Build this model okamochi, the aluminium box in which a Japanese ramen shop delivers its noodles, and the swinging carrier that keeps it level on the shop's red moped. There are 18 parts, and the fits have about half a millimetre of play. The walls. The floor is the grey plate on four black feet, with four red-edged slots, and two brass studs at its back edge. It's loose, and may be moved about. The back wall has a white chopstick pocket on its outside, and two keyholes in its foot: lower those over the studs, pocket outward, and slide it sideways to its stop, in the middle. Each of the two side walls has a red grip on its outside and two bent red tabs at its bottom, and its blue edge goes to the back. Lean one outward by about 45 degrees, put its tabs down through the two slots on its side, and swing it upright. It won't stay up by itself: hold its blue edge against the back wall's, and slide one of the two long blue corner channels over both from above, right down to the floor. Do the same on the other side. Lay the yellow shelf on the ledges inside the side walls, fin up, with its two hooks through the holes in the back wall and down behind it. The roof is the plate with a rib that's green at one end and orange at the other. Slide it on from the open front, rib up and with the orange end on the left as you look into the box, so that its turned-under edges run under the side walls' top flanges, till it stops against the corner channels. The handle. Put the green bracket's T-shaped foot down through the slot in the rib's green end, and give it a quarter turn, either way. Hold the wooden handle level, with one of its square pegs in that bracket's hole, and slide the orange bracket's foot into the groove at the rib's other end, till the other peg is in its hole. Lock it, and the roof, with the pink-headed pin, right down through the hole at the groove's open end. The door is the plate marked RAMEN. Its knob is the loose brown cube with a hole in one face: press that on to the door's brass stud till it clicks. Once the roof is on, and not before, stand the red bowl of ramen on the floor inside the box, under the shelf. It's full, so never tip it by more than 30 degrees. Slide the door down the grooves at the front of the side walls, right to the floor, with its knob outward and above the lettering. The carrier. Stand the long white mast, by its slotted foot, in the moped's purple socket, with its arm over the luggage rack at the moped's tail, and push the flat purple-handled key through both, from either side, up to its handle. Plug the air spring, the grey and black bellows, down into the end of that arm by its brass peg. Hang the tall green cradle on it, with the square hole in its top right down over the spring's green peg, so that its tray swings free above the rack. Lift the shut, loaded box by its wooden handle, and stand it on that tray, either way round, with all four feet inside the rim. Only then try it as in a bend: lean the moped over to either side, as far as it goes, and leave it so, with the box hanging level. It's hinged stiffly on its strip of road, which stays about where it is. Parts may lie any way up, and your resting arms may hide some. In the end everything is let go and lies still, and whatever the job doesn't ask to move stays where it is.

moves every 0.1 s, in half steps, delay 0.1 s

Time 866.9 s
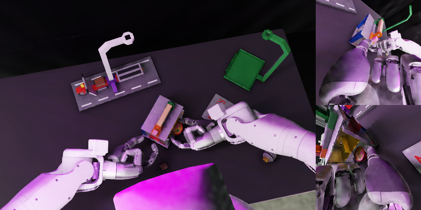C572 R517752311417528548551505586044e615680271 L493727295554521581584488447029e401672217

R507496498
hold
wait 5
R500496500502504499490
R498494499504508495490
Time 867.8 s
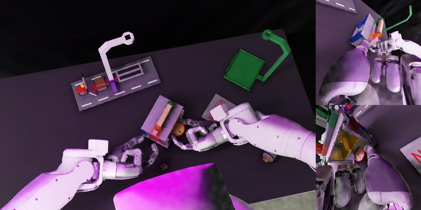C572 R518751311417527549552504585044e616679270 L493727295554521581584488447029e401672217

R501498498501504496490
hold
hold
hold
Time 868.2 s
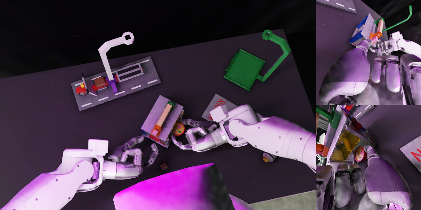C572 R518750311418528550553503584044e617679269 L493727295554521581584488447029e401672217

hold
hold
hold
R500500500503502503490
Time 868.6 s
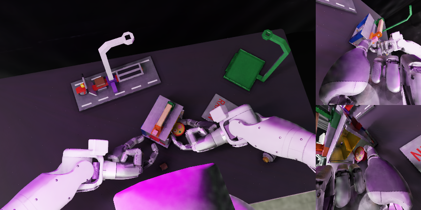C572 R518751311419529550553503584044e617679269 L493727295554521581584488447029e401672217

R500500500506502508490
R500502500506500508490
R500502500506500508490
R500500500505500505490
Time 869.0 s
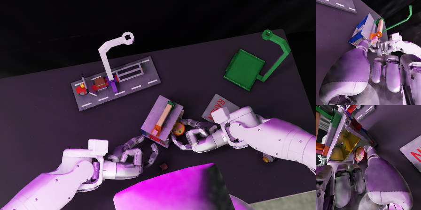C572 R518751311418522552554502584044e617679269 L493727295554521581584488447029e401672217

hold
hold
hold
R499500498500496500490
R499502498499494498490
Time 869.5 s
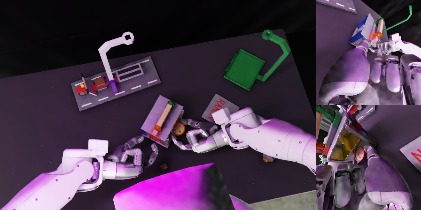C572 R518751311417521551553502585044e617679269 L493727295554521581584488447029e401672217

R499500502499494496490
R500500500499494496490
hold
hold
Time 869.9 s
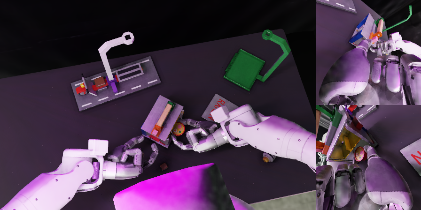C572 R518751311416524549550502586044e616679269 L493727295554521581584488447029e401672217

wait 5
R500500500499502502490
R497502503
R495502505
R490502506
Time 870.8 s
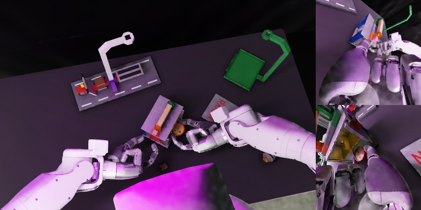C572 R517751311416523549551502586044e616680270 L493727295554521581584488447029e401672217

R488502507
R488502507
R488504507
R493508504
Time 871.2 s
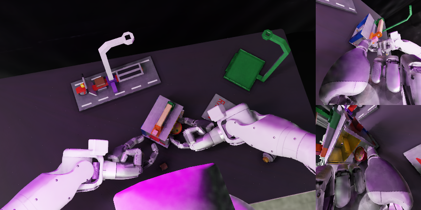C572 R515752312416523549551502586044e614681271 L493727295554521581584488447029e401672217

R498510501
R500506500
hold
hold
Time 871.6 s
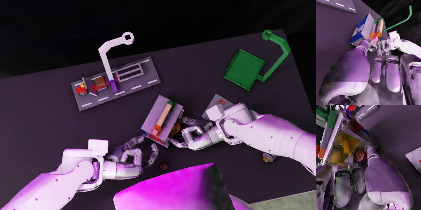C572 R514753313416523549551502586044e613681271 L493727295554521581584488447029e401672217

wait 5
R502502501498502499514
hold
R501500498500500500508
R498494499
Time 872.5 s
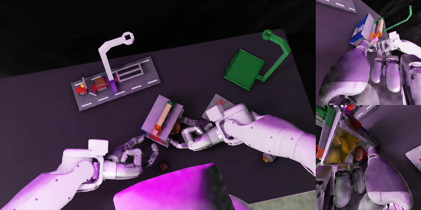C572 R515753312416524549551503586052e613682271 L493727295554521581584488447029e401672217

R498496499
hold
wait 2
R512494493
R525490484
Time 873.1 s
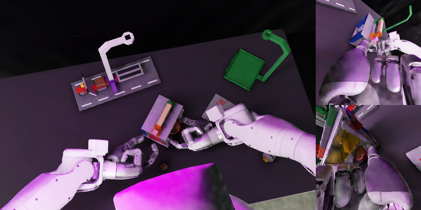C572 R515752312416523549551503586052e615681270 L493727295554521581584488447029e401672217

R535496476492506492489
R541502472485510486489
R531506477485510486476
R521508483487510486482
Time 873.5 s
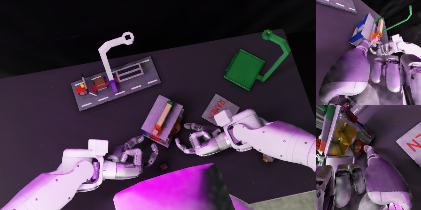C572 R523752307421534552557505582031e620677267 L493727295554521581584488447029e401672217

R506510491489510489490
R496516501488508491500
R483516508493504496500
R480512513
